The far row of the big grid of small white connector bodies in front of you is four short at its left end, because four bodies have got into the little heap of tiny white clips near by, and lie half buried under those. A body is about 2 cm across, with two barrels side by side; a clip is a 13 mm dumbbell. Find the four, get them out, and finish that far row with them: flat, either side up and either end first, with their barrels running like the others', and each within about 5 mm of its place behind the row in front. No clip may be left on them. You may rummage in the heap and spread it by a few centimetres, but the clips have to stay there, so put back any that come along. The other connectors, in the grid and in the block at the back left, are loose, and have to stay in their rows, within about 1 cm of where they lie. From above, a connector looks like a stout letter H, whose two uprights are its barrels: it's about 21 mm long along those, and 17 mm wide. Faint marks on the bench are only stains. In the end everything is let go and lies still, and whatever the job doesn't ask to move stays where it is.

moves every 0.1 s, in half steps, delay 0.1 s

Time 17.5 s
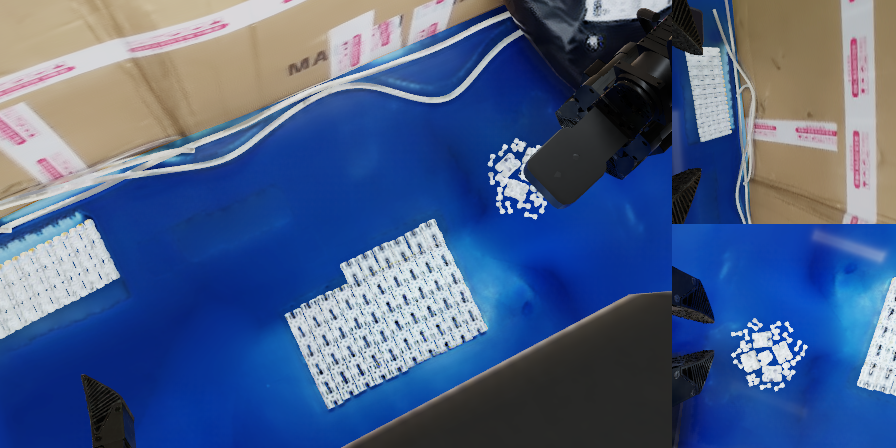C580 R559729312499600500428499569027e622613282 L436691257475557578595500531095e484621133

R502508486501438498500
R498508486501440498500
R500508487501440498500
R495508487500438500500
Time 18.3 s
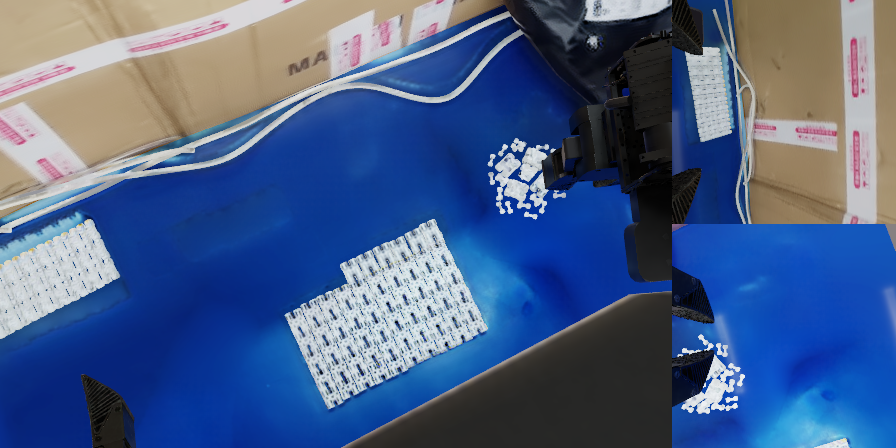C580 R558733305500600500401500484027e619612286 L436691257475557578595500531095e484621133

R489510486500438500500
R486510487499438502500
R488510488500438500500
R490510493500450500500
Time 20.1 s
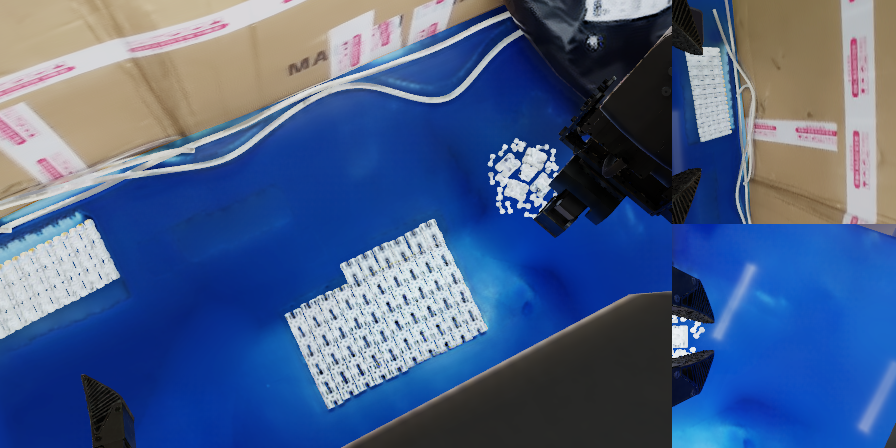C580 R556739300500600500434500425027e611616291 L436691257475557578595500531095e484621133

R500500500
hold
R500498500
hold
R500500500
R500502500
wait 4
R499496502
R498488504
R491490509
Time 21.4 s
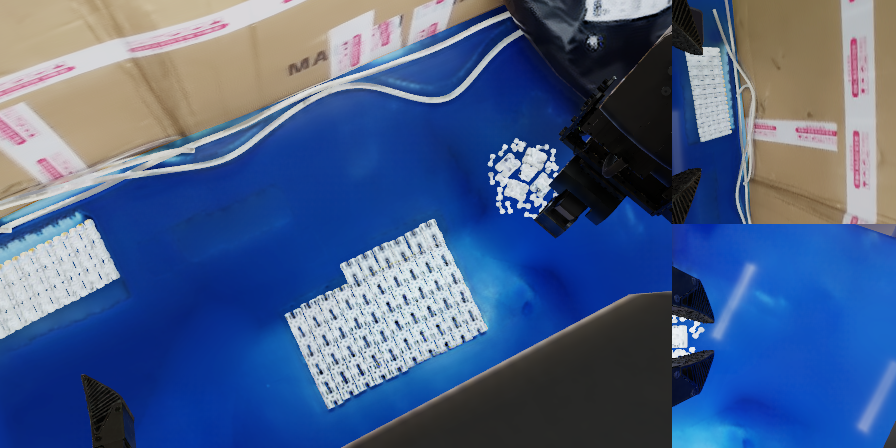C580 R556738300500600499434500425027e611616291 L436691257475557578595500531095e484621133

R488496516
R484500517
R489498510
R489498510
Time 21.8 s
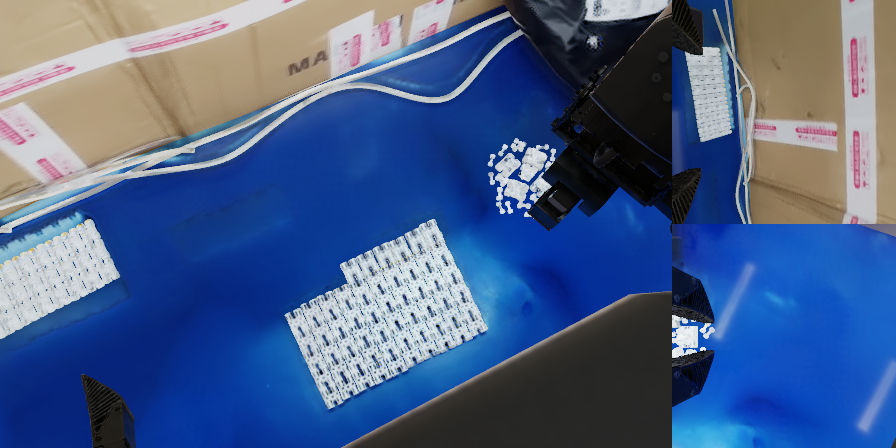C580 R554738302500600499434500425027e610616292 L436691257475557578595500531095e484621133

R491498511
R485498513
R488498512
R491498509
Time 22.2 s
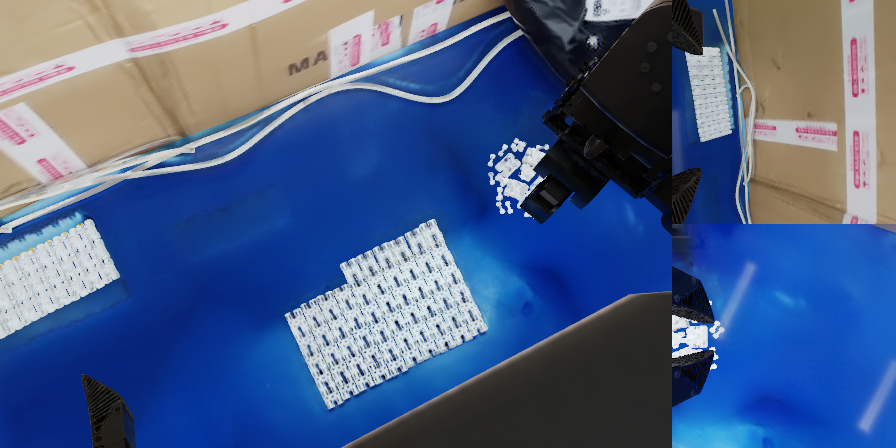C580 R552738304500600499434500425027e608617293 L436691257475557578595500531095e484621133

R495498506
R497498503502500501487
R497498503502500501487
R499500502500500500490
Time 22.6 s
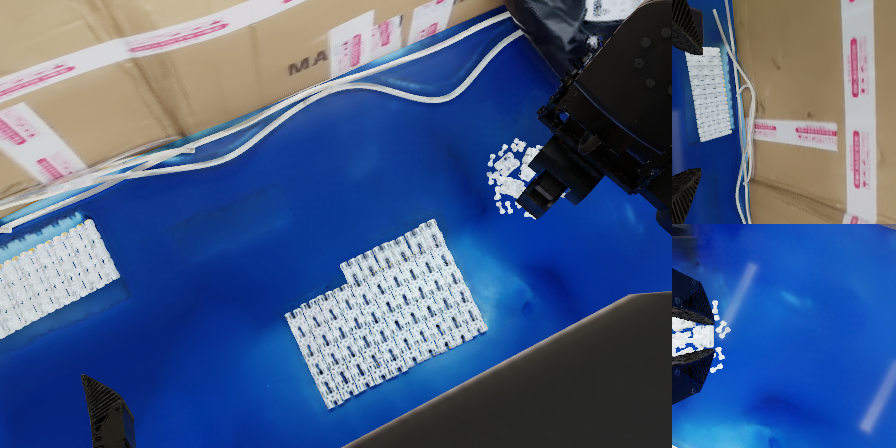C580 R551738304500600500434500425021e608617293 L436691257475557578595500531095e484621133

R501500503500500500495
R501500503500500500495
R502500501500500500495
R500500500500500500505
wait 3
R503494497
R507486494
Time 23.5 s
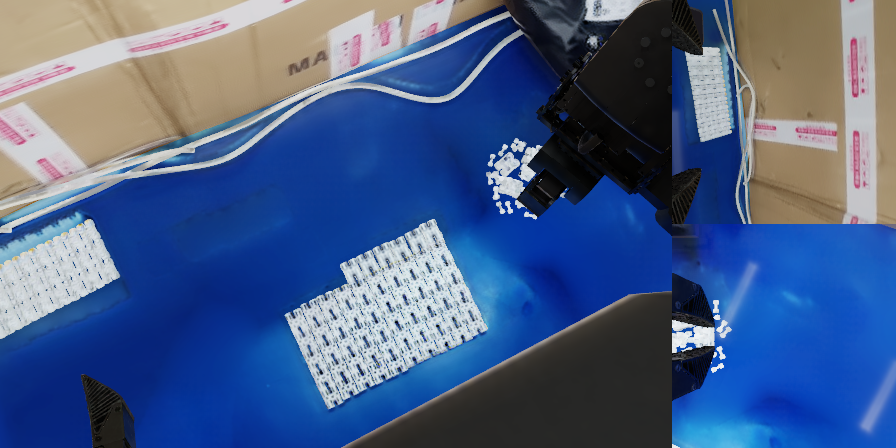C580 R551737305500600500434500425019e607617294 L436691257475557578595500531095e484621133

R511486490492500490500
R514490489486500483500
R500492496486500483500
R500492496480498477500
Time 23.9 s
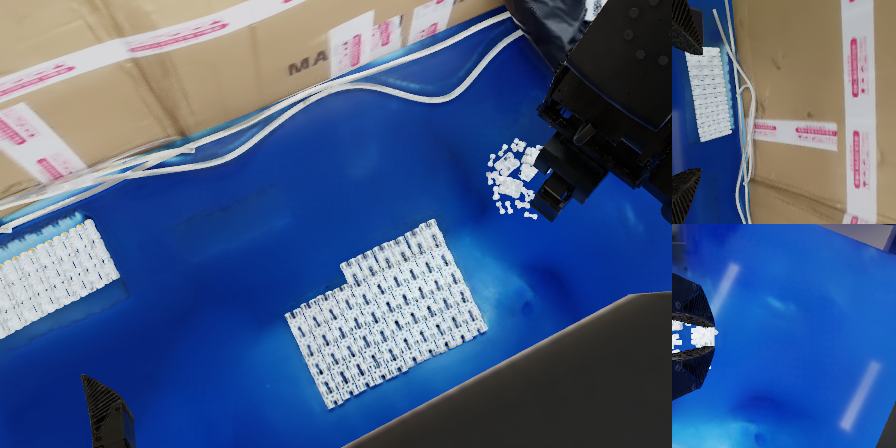C580 R555735302509599493434500425019e604618295 L436691257475557578595500531095e484621133

R501494494475498473500
R493494501476500471500
R493494501476500471500
R489496504487500485500
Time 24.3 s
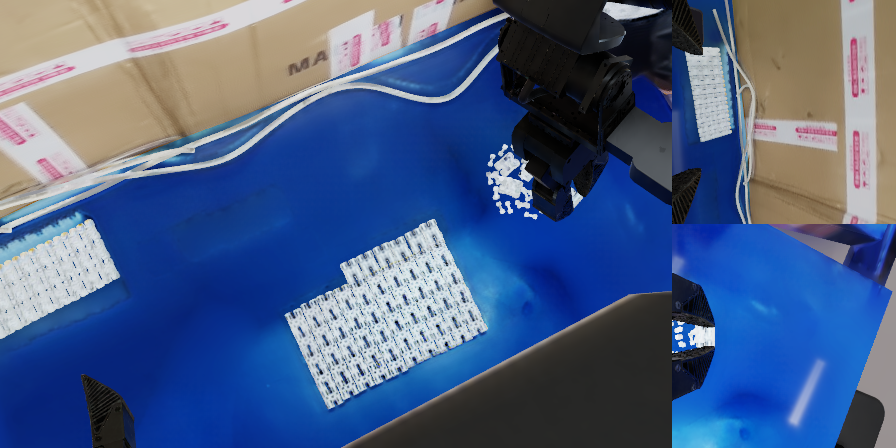C580 R557734300528593476434500425019e588621300 L436691257475557578595500531095e484621133

R488498503
R496500498
hold
hold
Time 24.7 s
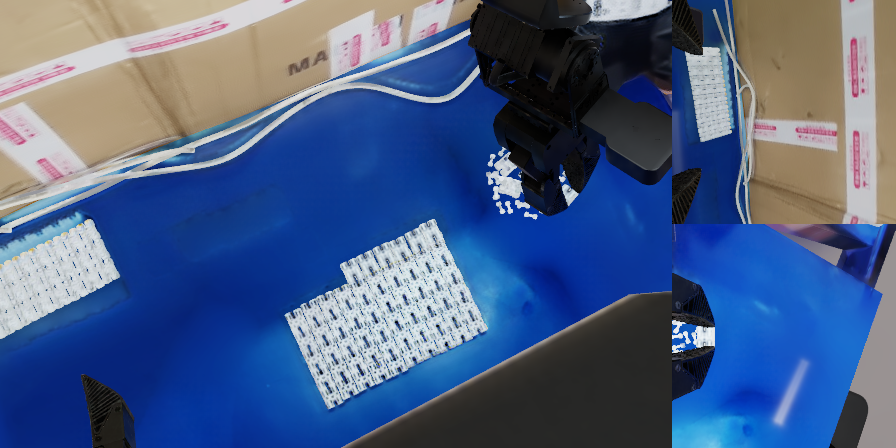C580 R556733301532591473434500425019e581622301 L436691257475557578595500531095e484621133

hold
R487486494504520495500
R476472491510540493500
R461472489512552492500
R447476482513558491500
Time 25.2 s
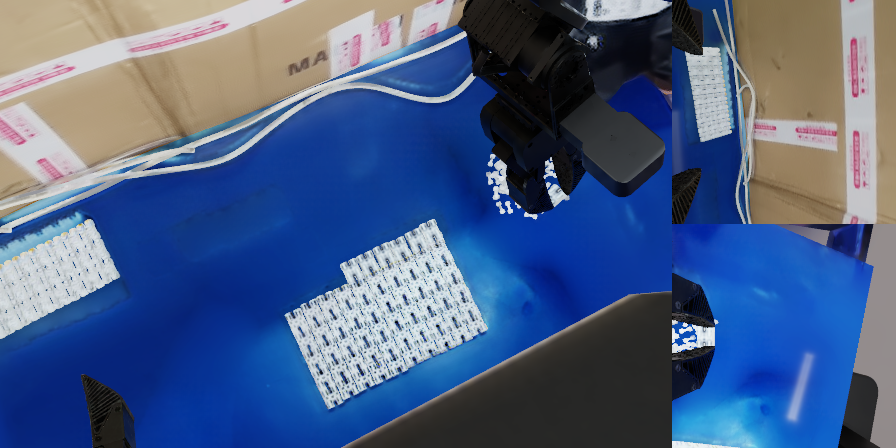C580 R551730300529591472421506439019e584623300 L436691257475557578595500531095e484621133

R432482475515560491500
R429488472514558493500
R428492469512558492500
R427494471512558492500
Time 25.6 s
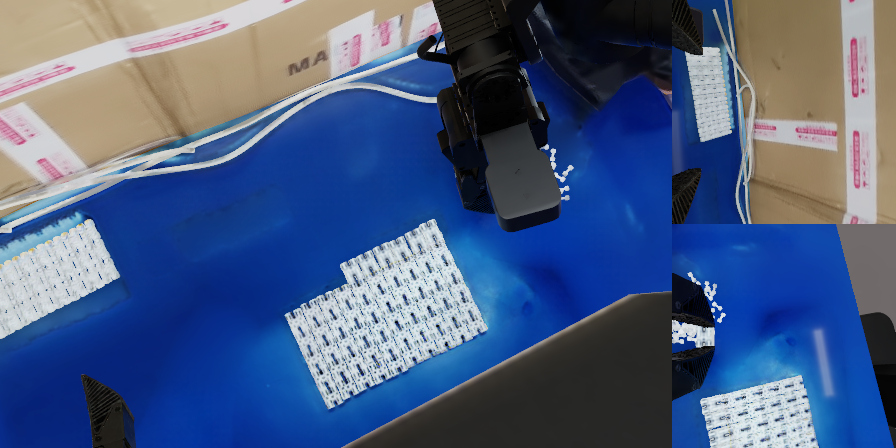C580 R537727297523593471404517480019e591625296 L436691257475557578595500531095e484621133

R422498468514558493500
R418500467514558493500
R417500466513558495500
R416502468513558495500
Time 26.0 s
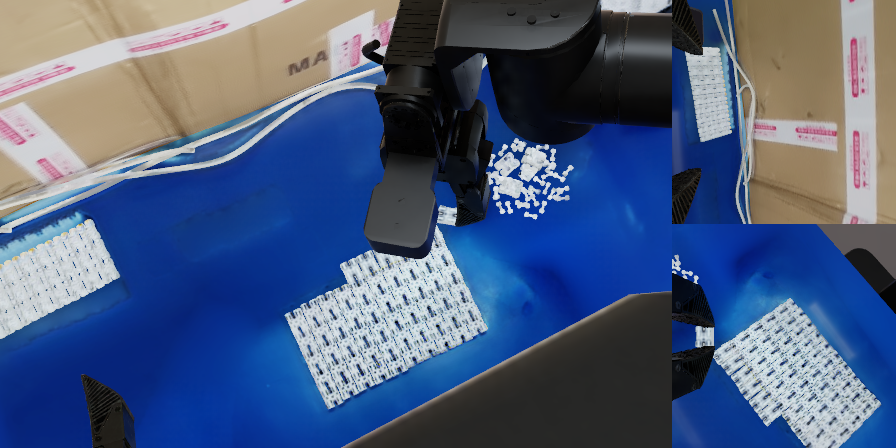C580 R523727294517595474406523525019e588631291 L436691257475557578595500531095e484621133

R418506467512558492500
R417508466512558492500e427536471
R415514465513558495500e416532468
R418518473516556494500
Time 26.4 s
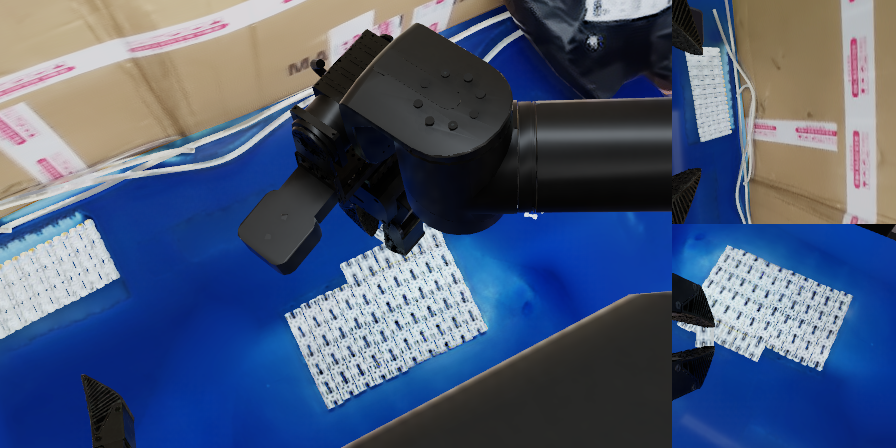C580 R508728290512597478428523565019e577639284 L436691257475557578595500531095e484621133

R439522474511546494500
R458524476506538496500
R482516487503520497500
R492504494
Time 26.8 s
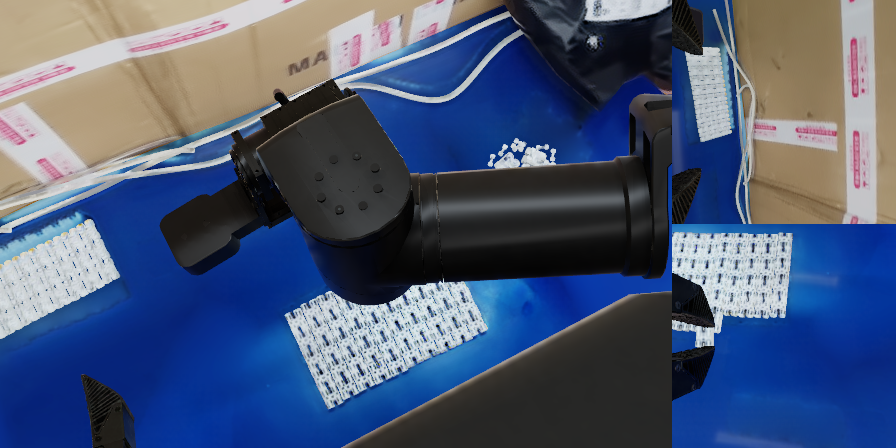C580 R498733286509598483452519586019e564644277 L436691257475557578595500531095e484621133

hold
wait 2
R495504487500506500500
R489506475500512500500
R488510473499508502500
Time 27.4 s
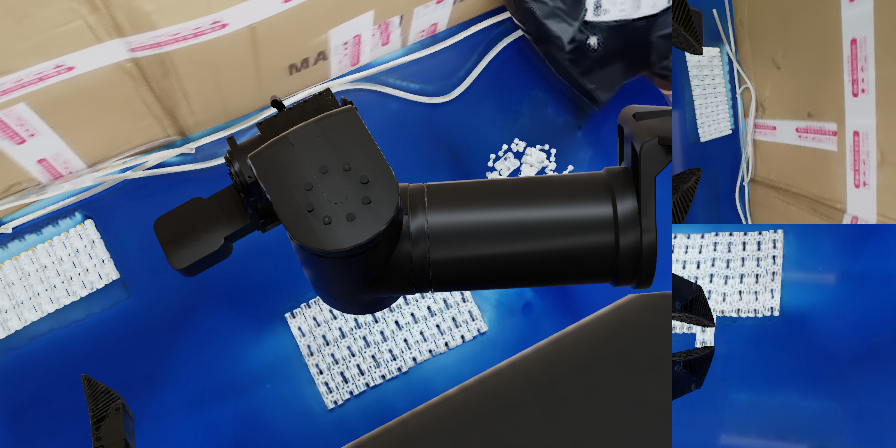C580 R497733285509598483456519588019e562645275 L436691257475557578595500531095e484621133

R493514481
R501516489
R503516493e497498503
R504510495e500496509
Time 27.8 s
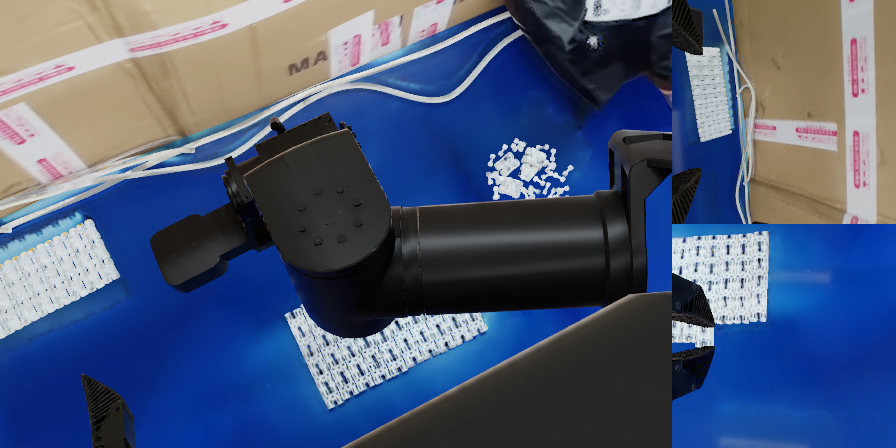C580 R496736282508598483458519589019e561646273 L436691257475557578595500531095e484621133

R508504502
R506500501
R505500498
R503502499498500499514
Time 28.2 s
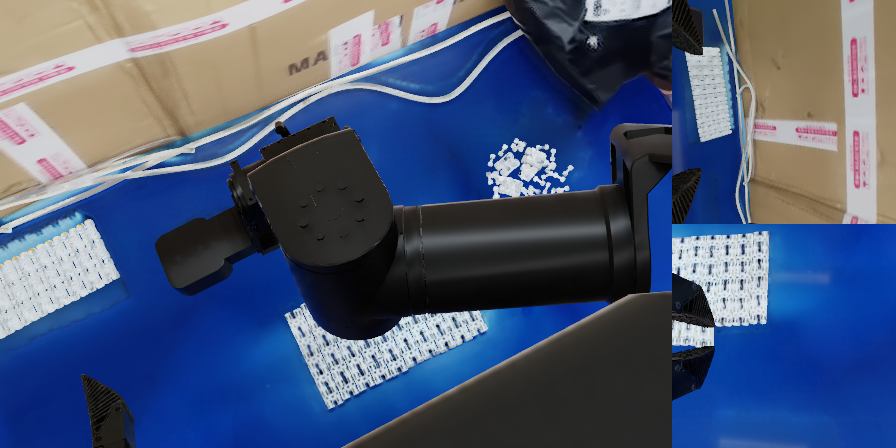C580 R497737281508598483458519589019e562645274 L436691257475557578595500531095e484621133

R503502499498500499508
R500500500500500500506
hold
hold
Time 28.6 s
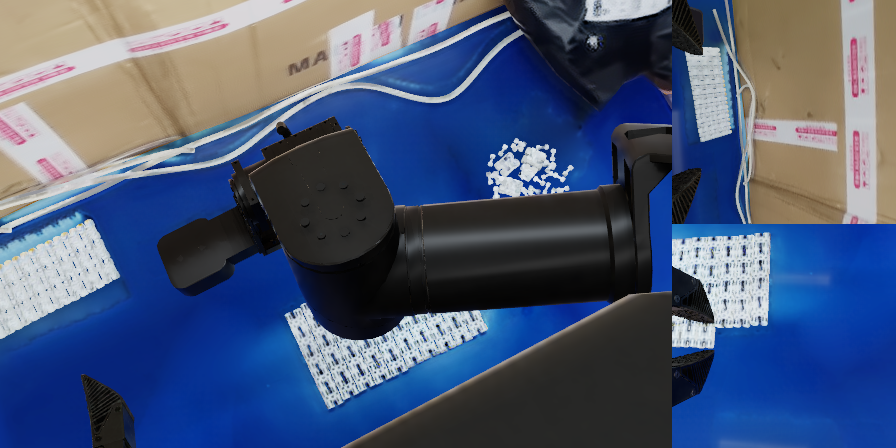C580 R497737281508598483458519589026e562645274 L436691257475557578595500531095e484621133

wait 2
R500494500
R499486502
R511462509502490501500
R522442519505480503500
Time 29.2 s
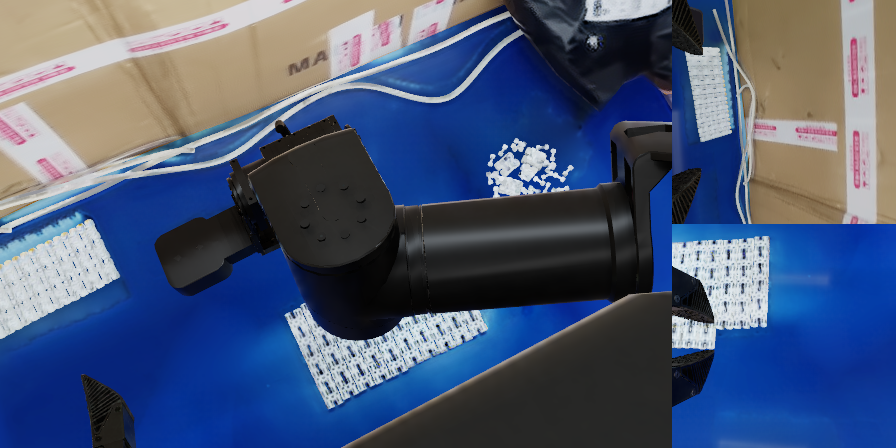C580 R497735281508598482457519588026e564645275 L436691257475557578595500531095e484621133

R555438543506474505500
R584442561508472506500
R610460577509472504500
R612474578506472505500e627440541
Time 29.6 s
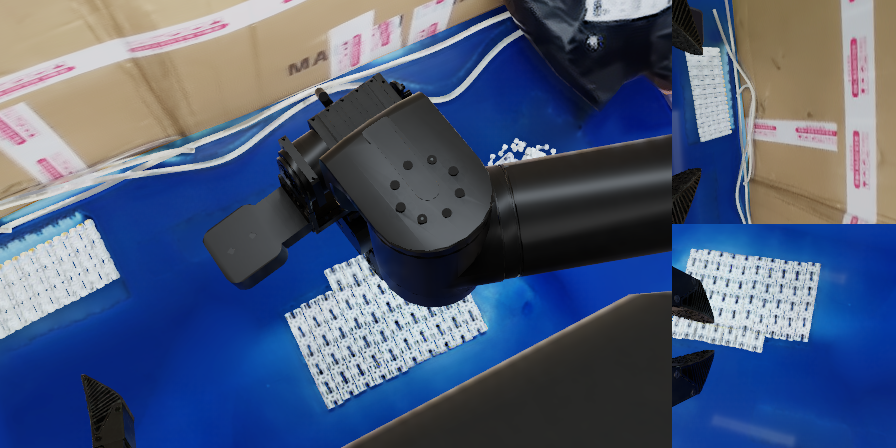C580 R508723289507599488440514579026e579639284 L436691257475557578595500531095e484621133

R615488580506474505500e623434528
R618494583509474504500
R620506579507474503500
R620516575507474503500
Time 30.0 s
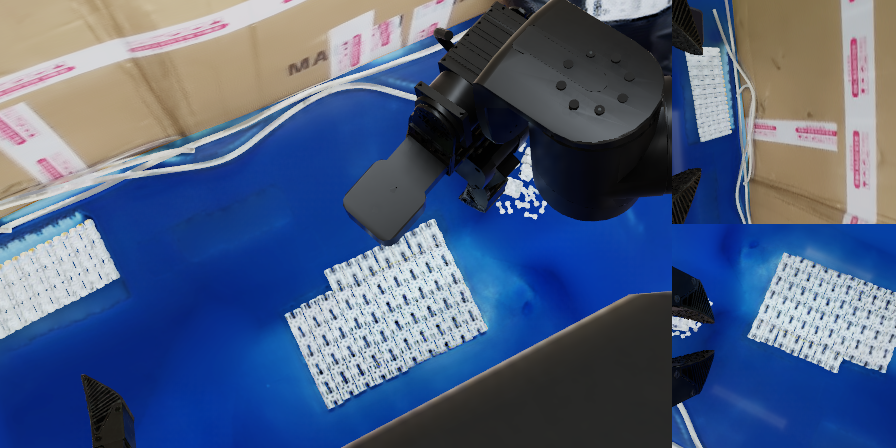C580 R528721303503600493424507565026e601627289 L436691257475557578595500531095e484621133

R616536573508474502500
R611552569506474501500
R578556545504480500500
R547552526504484500500
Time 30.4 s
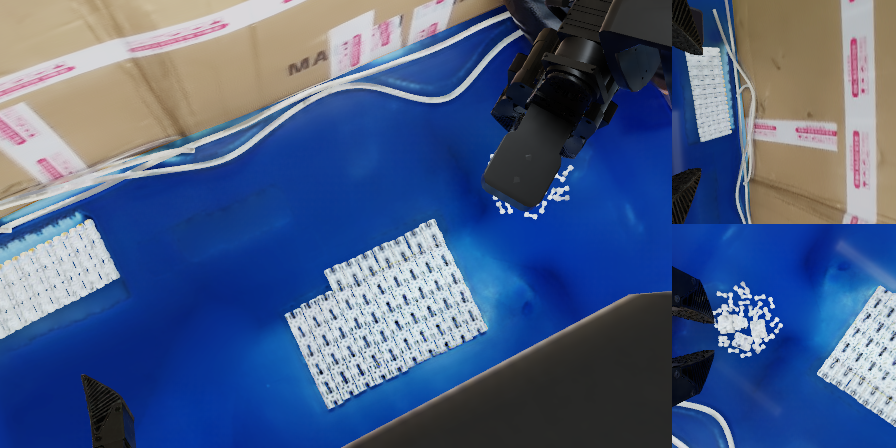C580 R548729316501600498413501549026e613617289 L436691257475557578595500531095e484621133

R515530505502490501500
R507512499
hold
hold
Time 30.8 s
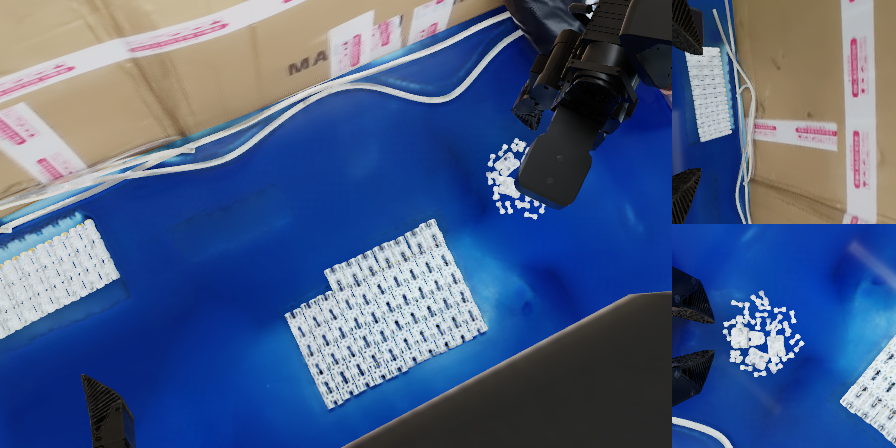C580 R552734318500600500410500544026e614617289 L436691257475557578595500531095e484621133

R496510494
R492518490500498500500
R492518488
R495514487
R497510488
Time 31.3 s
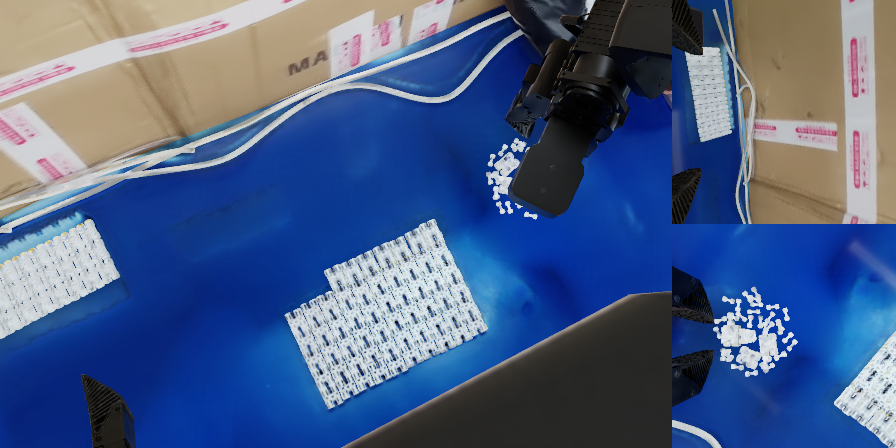C580 R550736317500600500410500543026e613618288 L436691257475557578595500531095e484621133

R497508488
R494504489
R493500486
R492500483
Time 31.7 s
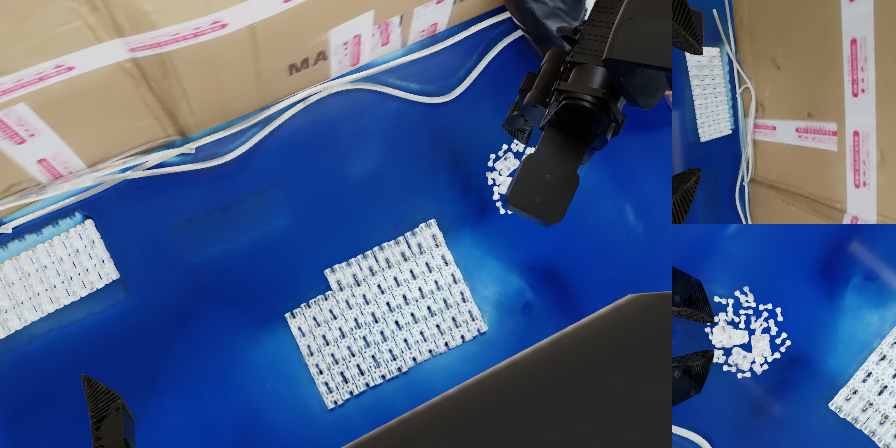C580 R550737315500600500410500543026e612619288 L436691257475557578595500531095e484621133

R496502485
R498502490
R498500495500498500487
R499500497500498500487
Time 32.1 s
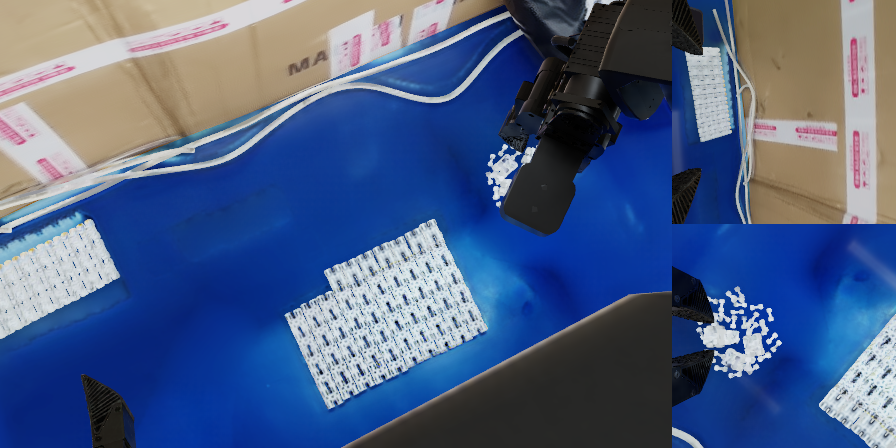C580 R549737314500600500410500543025e612619287 L436691257475557578595500531095e484621133

R500500496500500500490
R500500496500500500495
R501502498500500500495
R503502499500500500495
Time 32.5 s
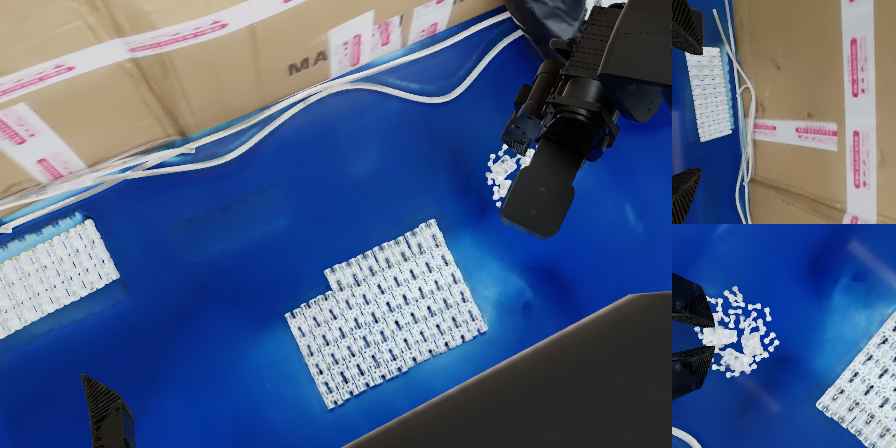C580 R549737313500600500410500543019e612619287 L436691257475557578595500531095e484621133

R502500501500500500505
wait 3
R503494503
R505488509
R507486514511500496500
R504486520519500491500
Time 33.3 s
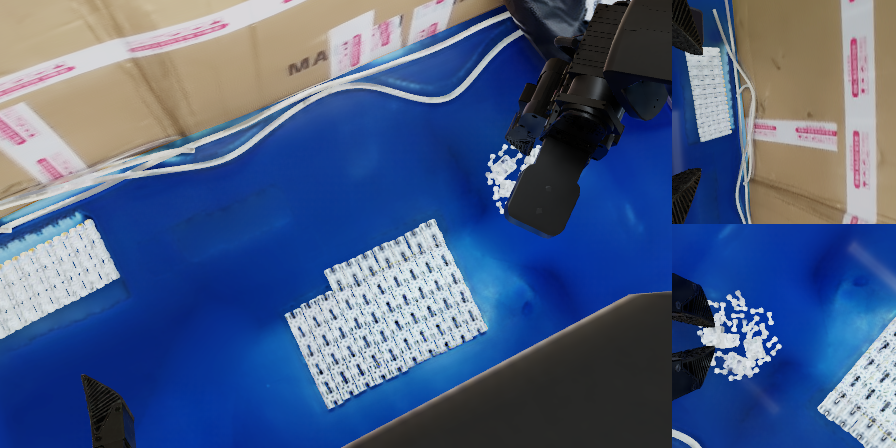C580 R550736314501600502410500543019e613619287 L436691257475557578595500531095e484621133

R502492505520500490500
R498494504526500488500
R497496503531498486500
R494498495534498485500
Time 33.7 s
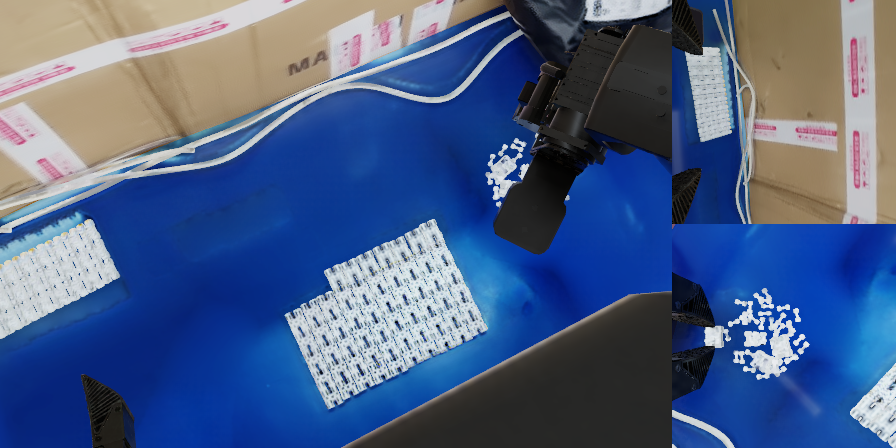C580 R552734320511597521410500543019e612621286 L436691257475557578595500531095e484621133

R493498490534498485500
R491502485517498492500
R493506486
hold
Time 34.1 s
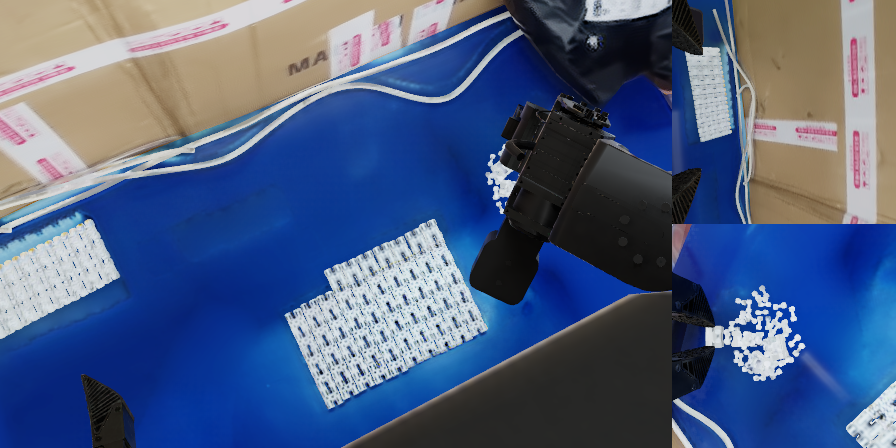C580 R552733319518591538409500542019e608628283 L436691257475557578595500531095e484621133

hold
hold
hold
hold
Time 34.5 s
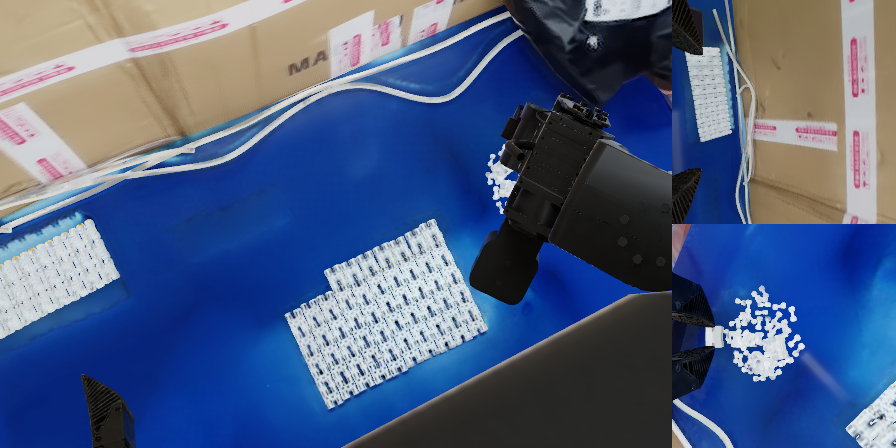C580 R552733319518591538409500542019e608628283 L436691257475557578595500531095e484621133

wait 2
R490474493495512502500
R480448486487522505500
R438436472485526509500
R417440460483528508500
R388460442482528511500
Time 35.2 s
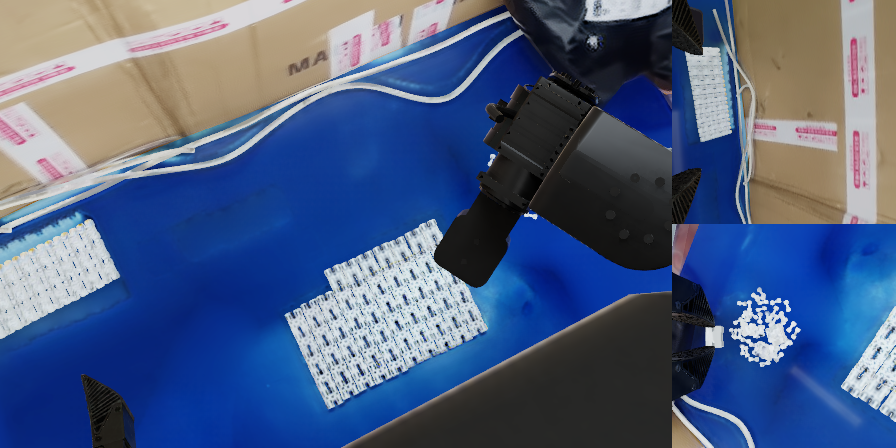C580 R546725314522594526418503557019e605628284 L436691257475557578595500531095e484621133

R384472440482528511500
R383488435482528511500
R382496437482530511500
R384510436480530510500
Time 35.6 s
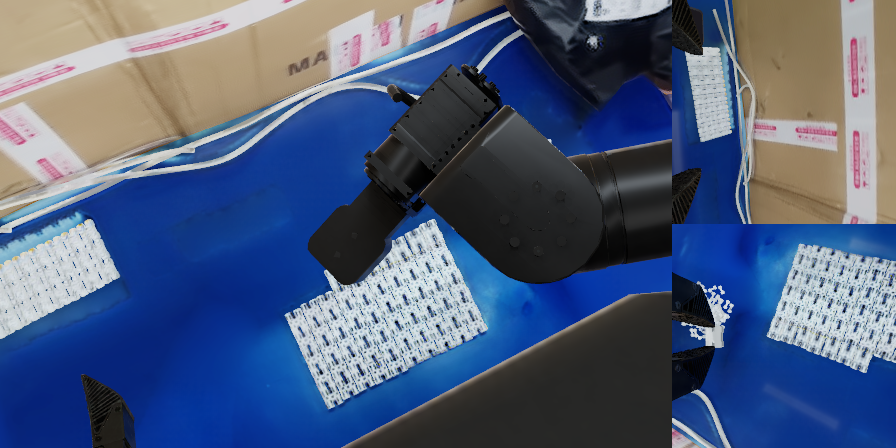C580 R525720301519598509432507573019e589637284 L436691257475557578595500531095e484621133

R384516436480530510500
R393534435481530509500
R400550436481528509500e403522466
R435554455481524507500e435512474
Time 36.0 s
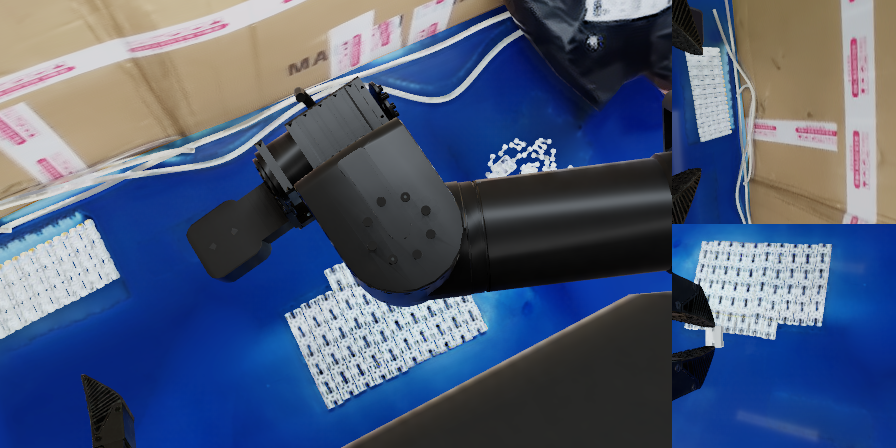C580 R504725289513599492448514585019e570643278 L436691257475557578595500531095e484621133

R464546479487520505500
R489528495495512502500
R497510492
hold
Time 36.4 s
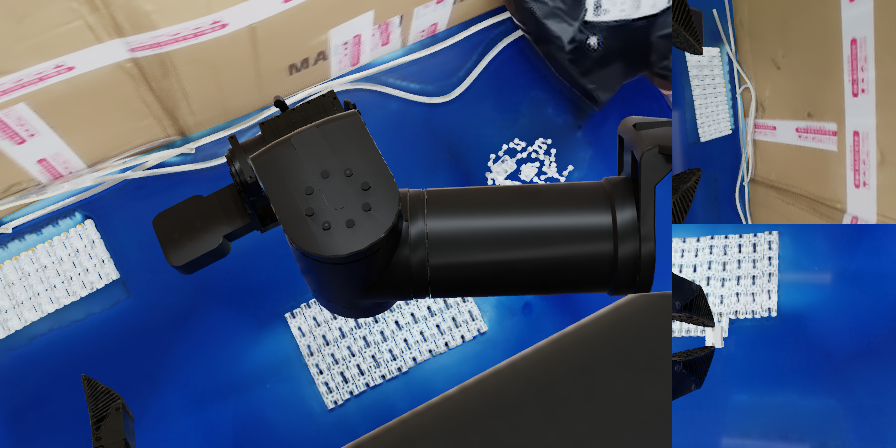C580 R497733285508598483458519589019e562645274 L436691257475557578595500531095e484621133

hold
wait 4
R492504490
R481508480
R482512476
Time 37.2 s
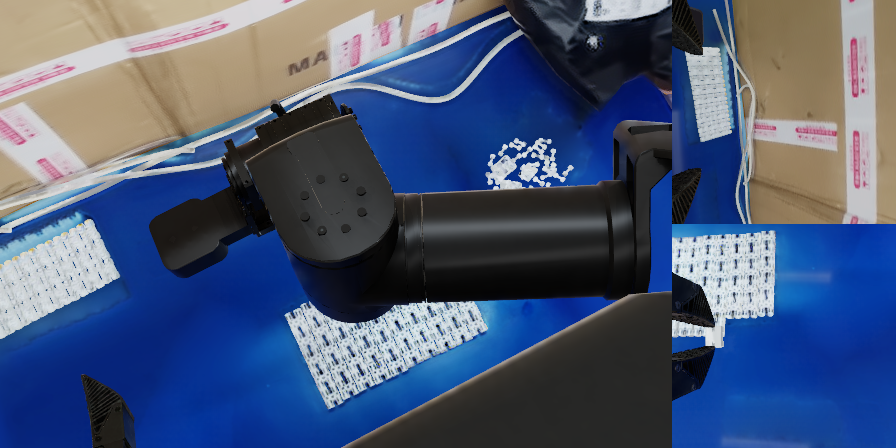C580 R496733284508598483458519589019e561646273 L436691257475557578595500531095e484621133

R490514482
R501516489e498498504
R503514493e501496507
R507508503
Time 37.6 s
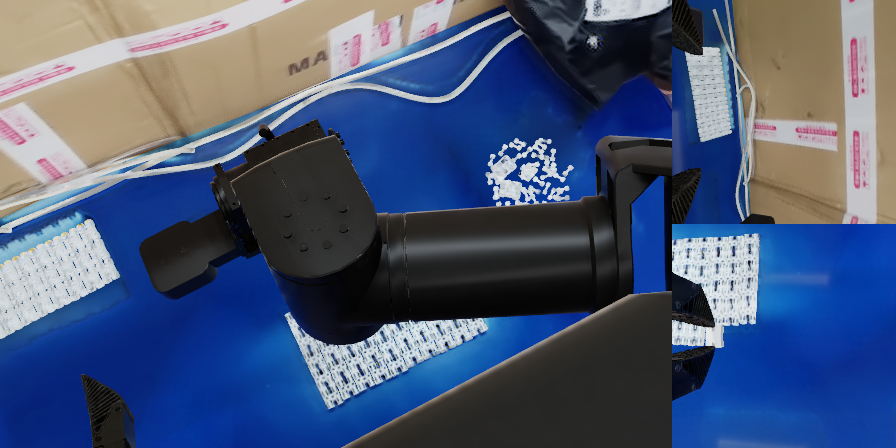C580 R494736280508598483458519589019e559646272 L436691257475557578595500531095e484621133

R509504504
R509502500
R506502496
R503502497498500499514
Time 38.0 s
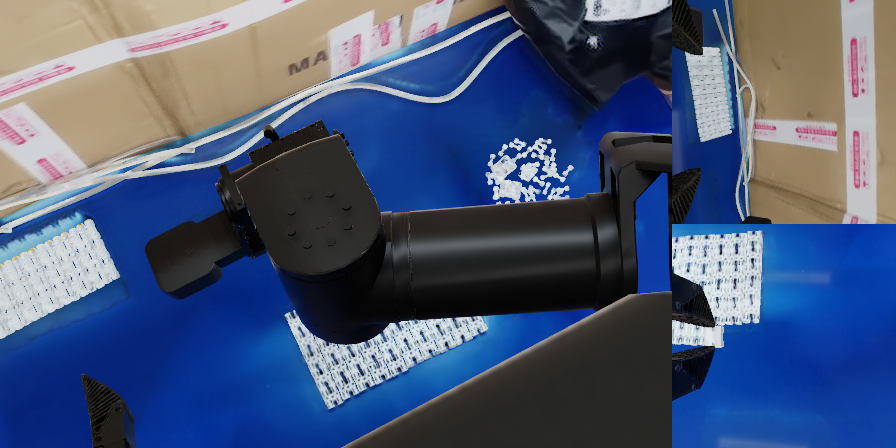C580 R495737281508598483458519589019e560646272 L436691257475557578595500531095e484621133

R503502499498500499508
R502500501500500500506
hold
Re502496510
